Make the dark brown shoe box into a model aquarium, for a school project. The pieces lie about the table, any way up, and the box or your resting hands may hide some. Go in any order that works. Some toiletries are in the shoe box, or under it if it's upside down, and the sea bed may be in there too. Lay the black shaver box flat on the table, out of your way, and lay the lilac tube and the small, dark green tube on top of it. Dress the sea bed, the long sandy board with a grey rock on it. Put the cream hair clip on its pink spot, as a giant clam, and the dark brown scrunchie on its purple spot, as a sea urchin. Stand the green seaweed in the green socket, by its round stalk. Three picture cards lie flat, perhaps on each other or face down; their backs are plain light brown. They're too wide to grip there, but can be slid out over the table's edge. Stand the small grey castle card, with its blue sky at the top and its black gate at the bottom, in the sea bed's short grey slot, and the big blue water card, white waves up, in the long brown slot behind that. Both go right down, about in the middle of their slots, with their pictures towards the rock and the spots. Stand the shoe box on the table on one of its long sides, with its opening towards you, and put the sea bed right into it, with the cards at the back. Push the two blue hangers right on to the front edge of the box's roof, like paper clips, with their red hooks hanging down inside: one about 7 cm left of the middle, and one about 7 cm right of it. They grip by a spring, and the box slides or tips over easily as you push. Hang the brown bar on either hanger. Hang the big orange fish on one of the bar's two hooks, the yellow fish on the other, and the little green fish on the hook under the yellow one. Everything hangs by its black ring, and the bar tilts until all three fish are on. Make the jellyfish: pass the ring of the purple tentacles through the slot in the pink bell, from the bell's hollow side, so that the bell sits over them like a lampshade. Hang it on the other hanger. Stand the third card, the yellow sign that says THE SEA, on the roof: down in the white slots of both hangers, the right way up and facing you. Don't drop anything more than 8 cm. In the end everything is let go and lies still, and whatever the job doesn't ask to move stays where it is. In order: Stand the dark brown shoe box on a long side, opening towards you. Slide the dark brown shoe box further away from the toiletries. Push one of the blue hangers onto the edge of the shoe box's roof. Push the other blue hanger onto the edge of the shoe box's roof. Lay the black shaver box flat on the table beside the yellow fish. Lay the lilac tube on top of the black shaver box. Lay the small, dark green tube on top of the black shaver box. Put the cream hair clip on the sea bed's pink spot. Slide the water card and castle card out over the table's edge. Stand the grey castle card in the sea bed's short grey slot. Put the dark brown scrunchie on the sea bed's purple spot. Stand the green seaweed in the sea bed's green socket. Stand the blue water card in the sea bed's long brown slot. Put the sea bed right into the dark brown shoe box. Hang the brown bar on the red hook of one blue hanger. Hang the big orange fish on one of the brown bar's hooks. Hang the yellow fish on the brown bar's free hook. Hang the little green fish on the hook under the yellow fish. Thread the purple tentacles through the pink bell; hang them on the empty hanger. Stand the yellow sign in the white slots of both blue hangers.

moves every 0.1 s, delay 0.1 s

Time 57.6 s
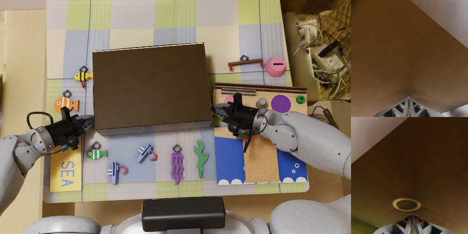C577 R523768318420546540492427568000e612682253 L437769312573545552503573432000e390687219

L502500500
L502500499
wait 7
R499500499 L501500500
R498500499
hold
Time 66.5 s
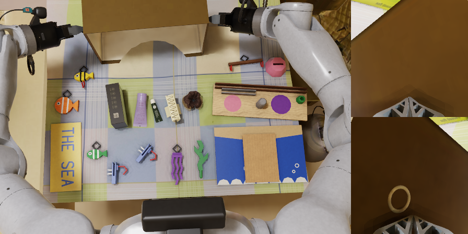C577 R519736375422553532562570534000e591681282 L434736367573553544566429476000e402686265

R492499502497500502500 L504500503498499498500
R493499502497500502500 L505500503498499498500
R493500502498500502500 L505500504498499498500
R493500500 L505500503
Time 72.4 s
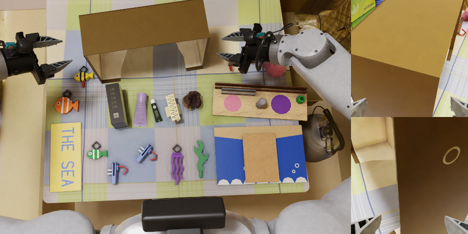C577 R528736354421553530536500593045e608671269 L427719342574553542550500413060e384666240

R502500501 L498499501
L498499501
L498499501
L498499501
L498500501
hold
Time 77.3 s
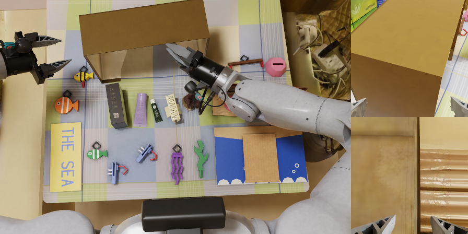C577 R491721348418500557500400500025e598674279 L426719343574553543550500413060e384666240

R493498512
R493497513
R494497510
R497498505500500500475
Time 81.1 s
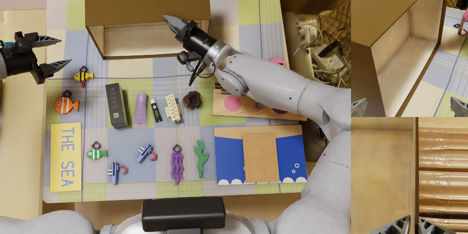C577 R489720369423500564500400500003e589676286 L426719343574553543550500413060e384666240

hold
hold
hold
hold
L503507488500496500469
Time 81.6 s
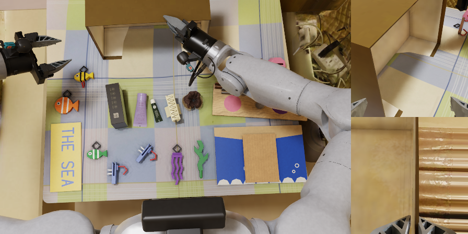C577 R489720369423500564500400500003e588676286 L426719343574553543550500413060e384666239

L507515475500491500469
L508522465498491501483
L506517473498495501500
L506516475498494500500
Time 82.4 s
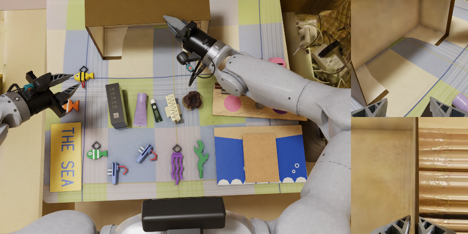C577 R489720369423500564500400500003e588676286 L431730325562553558568501427030e381652224

L507517473499491500500
L510521465498491499500
L507515475498494499500
L506516475498494500500
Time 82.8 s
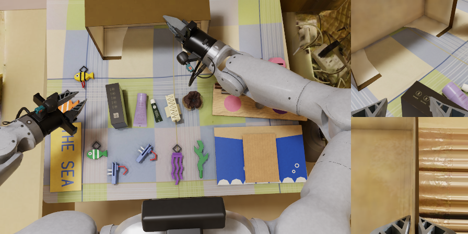C577 R489720369423500564500400500003e588676286 L434736315555553565577500436030e382647220

L506517472500491500500
L510521465498491500500
L507515474498494500500
L508514475498494499500
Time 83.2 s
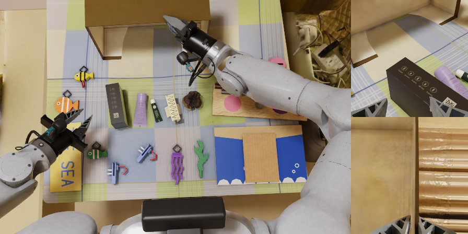C577 R489720369423500564500400500003e588676286 L437743305546553571584501445030e382645220

L507517472499491500500
L511521466498490499500
L509515475498494499500
L508515475498494499500
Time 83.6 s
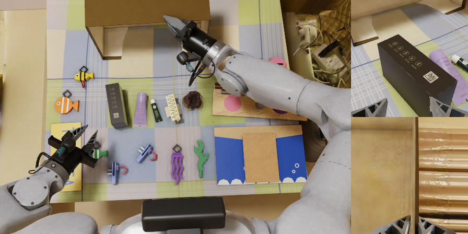C577 R489720369423500564500400500003e588676286 L439749295537553576590501455030e382648221

L507517473500491500500
L511521466498491499500
L509515475498494498500
L509515475498493499500
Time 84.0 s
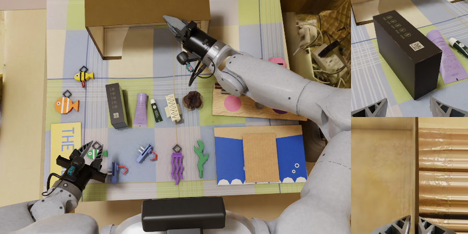C577 R489720369423500564500400500003e588676286 L442755286528553580594501466030e381655222

L507518472499491500500
L511521466498491499500
L507515475498494499500
L508515475498494499500
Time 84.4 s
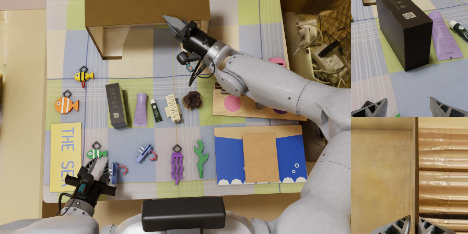C577 R489720369423500564500400500003e588676286 L445761276519554582597501477030e382666223

L506518472500491500500
L511520467499491499500
L509516475498494499500e509525489
L507513480498495499500e508519487
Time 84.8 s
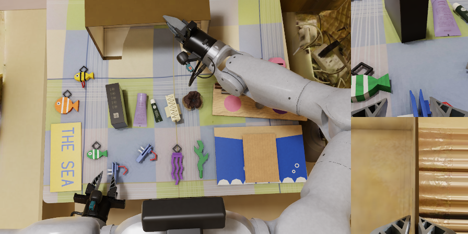C577 R489720369423500564500400500003e588676286 L448767266509553584599500489030e386678222

L503511482499494500500
L504510483499495500500
L504508487500496500500
L503507489500497500500
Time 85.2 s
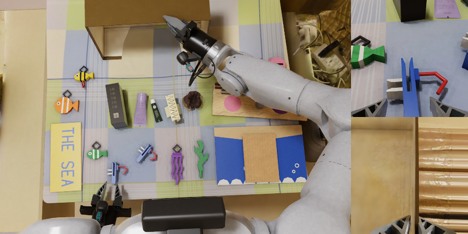C577 R489720369423500564500400500003e588676286 L450771259503554584600500496030e389685219

L503506491499497500500
L502504493e504505488
L502504494500498500500e503503486
L500505492
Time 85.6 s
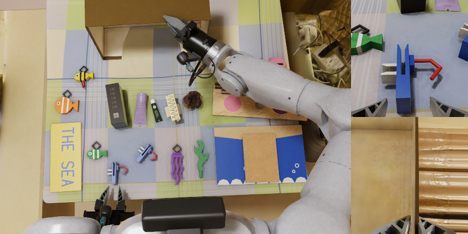C577 R489720369423500564500400500003e588676286 L451773256501554584600500500030e391688216

L501504492500498500500
L500503495
L500502498
Le500499494
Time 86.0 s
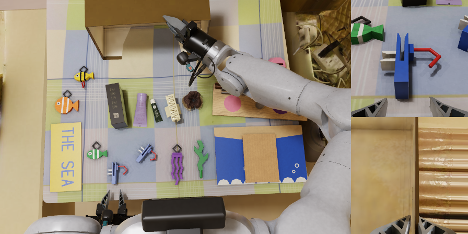C577 R489720369423500564500400500003e588676286 L452775254499554584600500501030e392690213

Le500499494
hold
hold
hold
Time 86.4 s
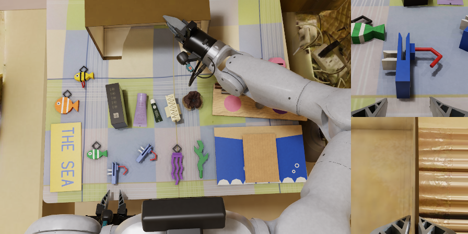C577 R489720369423500564500400500003e588676286 L452775254499554584600500502030e393690212

hold
L499501505507500500500
L498502511515500500500
L496505512515500500500
L497506512513500500500e513512483
L497506513508500501500e510507483
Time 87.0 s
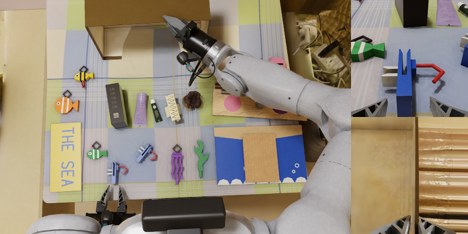C577 R489720369423500564500400500003e588676286 L451775259500537593600499500030e396695210

L497507512503499501500
L498505512
L499503510
L500501506500500499469e501499495
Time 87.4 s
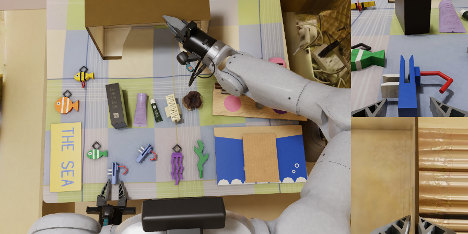C577 R489720369423500564500400500003e588676286 L451778263499533595600501500030e399697206

L500500503500500499469e501499493
L498500499500499500485
L499500499500499500489
L499501500500499500489
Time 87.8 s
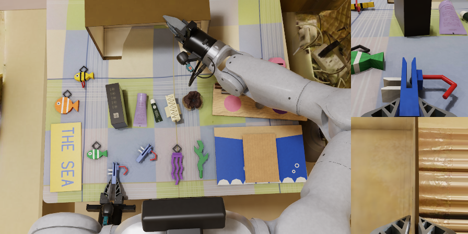C577 R489720369423500564500400500003e588676286 L451778264500532595600500500012e399696205

L499500500500499500489
L499494500
L499488500
L500477500
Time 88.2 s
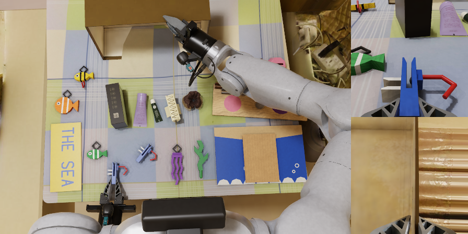C577 R489720369423500564500400500003e588676286 L451776264499532595600500501012e399695205

L499469500
L499480500e492485494
L499494500e498493493
hold
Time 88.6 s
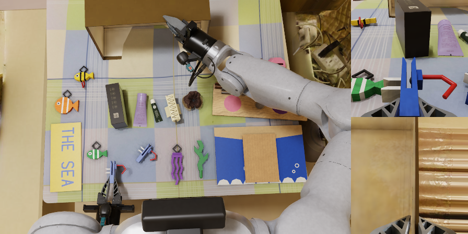C577 R489720369423500564500400500003e588676286 L450768264499532595600500501012e395691204

hold
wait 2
L504493513504503502490e500501502
L511475543516509509490e501505505
L515455572529514518490e503509509
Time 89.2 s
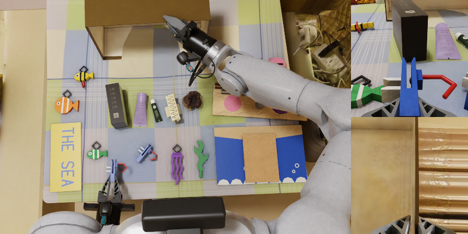C577 R489720369423500564500400500003e588676286 L452765268502527596600504496012e396691204

L513446581534514524490e504511512
L509449570530510524490e504510512
L503465546520505517490e502507508
L499486519508501507490e501503503
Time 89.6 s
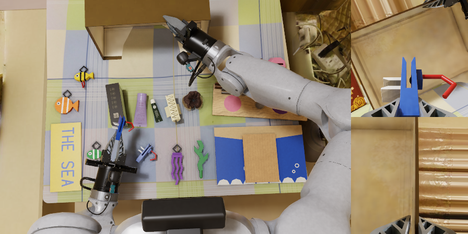C577 R489720369423500564500400500003e588676286 L457745297518490598591540487012e397694208

L499498504
hold
hold
hold
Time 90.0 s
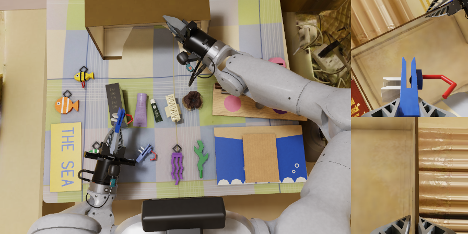C577 R489720369423500564500400500003e588676286 L457743299519487597589544489012e397695209

L504500501501501501490e501502500
L514497503502503504490e504505500
L528495507504506508490e508509499
L540491510507508511490e512514500
L547490514509509515490e516518500
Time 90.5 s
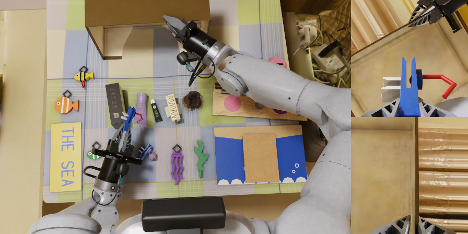C577 R489720369423500564500400500003e588676286 L466742301527485595584552484012e400698208

L550491518509508519490e519521501
L547493524510505523490e523523502
L543492530510502525490e526524504
L534493537509497525490e529525505
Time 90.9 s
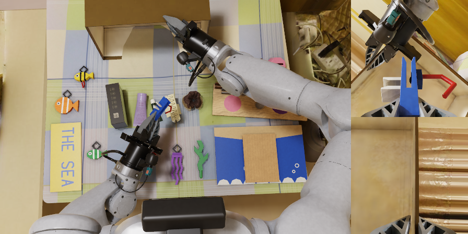C577 R489720369423500564500400500003e588676286 L486740309543486589559579483012e408706209

L523491544508492525490e532524507
L509489549507487525490e534523508
L494484552505482523490e535521509
L480479551503478519490e535518510
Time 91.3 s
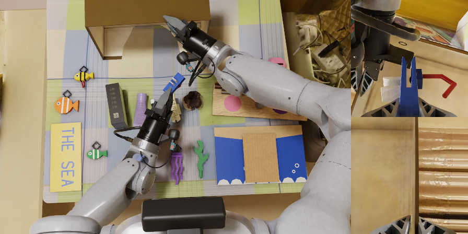C577 R489720369423500564500400500003e588676286 L493738327534495594524597496012e421716212

L470474547503475515490e535516512
L463473539502474511490e534513512
L460474530500474506490e532511512
L459475521500475503490e529508511
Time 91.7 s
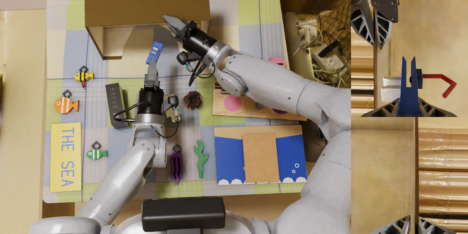C577 R489720369423500564500400500003e588676286 L479730344499499600502600501012e434722217

L463476513501478501490e525506510
L469482507500482499490e520504508
L478487503500487498490e515502506
L487491501501492498490e509501504
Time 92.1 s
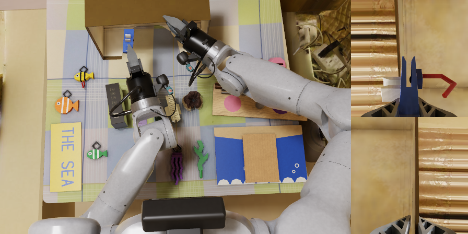C577 R489720369423500564500400500003e588676286 L464722349469499595500600501012e443724221

L495496501e504501502
hold
hold
hold
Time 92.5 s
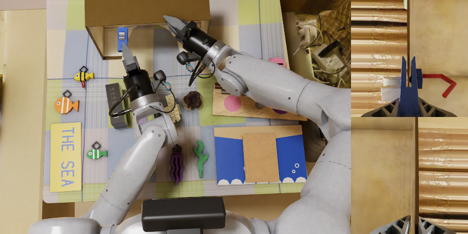C577 R489720369423500564500400500003e588676286 L461720349464499593501600502012e445724222

hold
L501500502
R500501500 L501500503499501501490
L500500504
L500499504e522501491
R500502500 L500500504e529501488
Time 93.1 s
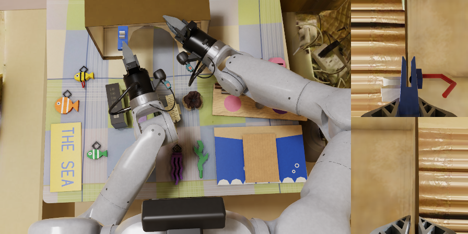C577 R489720369423500564500400500003e588676286 L462720350465499594500600501012e446724222

L498505502498498498490
L499502503
L500500504
L499500504e516499495
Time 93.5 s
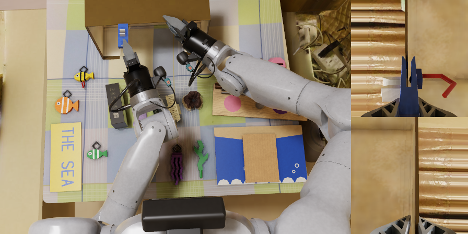C577 R489721369423500564500400500003e588676286 L461720351464500593501600500012e453724220

L500500504e519499494
L499501502
L500501503
L500500504
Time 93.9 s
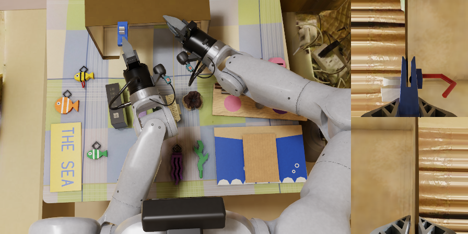C577 R489721369423499564500400500003e588676286 L461720353464501593501600500012e458724220

L500499504
L500499504e510499499
L501500504e512499499
L500500503
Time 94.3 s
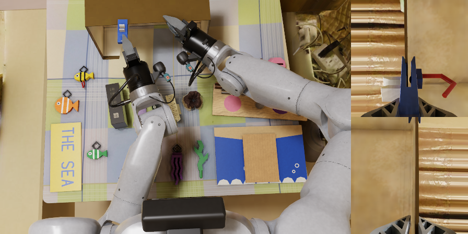C577 R489721369423499564500400500003e588676286 L461720355464501593500600500012e459724221

L500500504
L500499504
L501499504
L501499504
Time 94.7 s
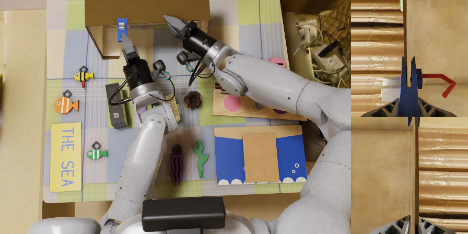C577 R489721369423499564500400500003e588676286 L461721356464501593500600500012e461724221

L501499505
L500499505
L500499504
L500499504
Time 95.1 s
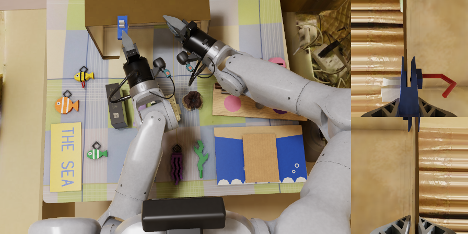C577 R489721369423499564500400500003e588676286 L461721357464501593500600500012e461724223

L501499504
L501499505
L501499505
L500499504
